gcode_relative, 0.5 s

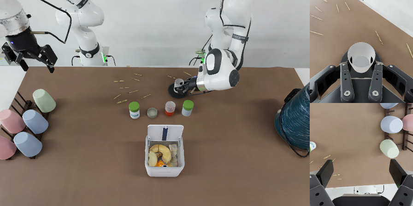R 541 -407 372, 1 0 -100, -9 -100 0, 88. L 319 132 36, -47 -54 -70, -75 66 0, 46. Camera 1058 -30 889, -59 3 -81, 1 100 2

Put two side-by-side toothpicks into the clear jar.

T2 G91 G1 X8.6 Y10.0 Z8.7 A0.1 B0.0 C-0.4 S70.0
